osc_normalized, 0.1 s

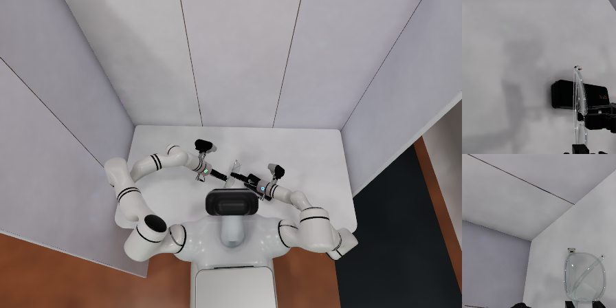R 342 -27 152, 54 75 -39, 6 -49 -87, 26. L 326 19 156, 3 -52 -85, -53 -73 43, 0. Camera -183 6 1336, 48 -2 -88, -5 -100 -1

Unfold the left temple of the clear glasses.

[0.001, -0.003, -0.003, 0.000, 0.000, 0.000, 1.00, 0.008, 0.013, -0.003, 0.000, 0.000, 0.000, 1.00]
